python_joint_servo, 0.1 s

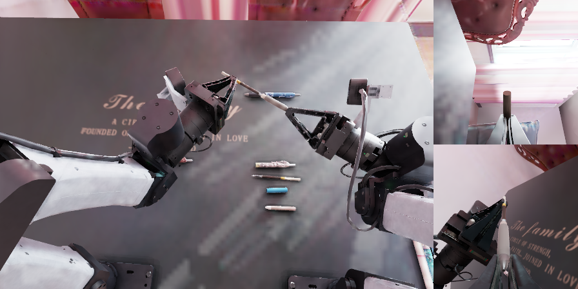R joints -9 85 16 68 -67 47, 301 -122 174, 53 85 -1, 55 -36 -75, 9. L joints -32 97 27 70 2 -90, 366 -3 173, 83 -56 -1, 1 0 100, 3. Camera 59 -11 557, 41 6 -91, 7 -100 -3
right.servo_j([-0.159, 1.485, 0.275, 1.187, -1.171, 0.829])
right.gripper.move(0.009)
left.servo_j([-0.557, 1.695, 0.472, 1.213, 0.038, -1.573])
left.gripper.move(0.003)

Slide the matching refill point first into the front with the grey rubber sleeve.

right.gripper.move(0.000)
left.servo_j([-0.611, 1.693, 0.467, 1.214, -0.021, -1.575])
left.gripper.move(0.000)
